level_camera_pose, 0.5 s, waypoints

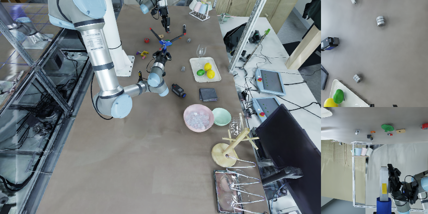R 28 729 1011, 23 -1 97, -97 -1 23, 20. L 57 768 1339, 22 83 -51, -35 56 75, 28. Camera 1009, 0 82 58, 100 0 0
R507682503523499597403499523020 L514692585522583449465556575028

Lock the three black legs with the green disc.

R520685495526498597403500526000 L526718617491600501426493567028
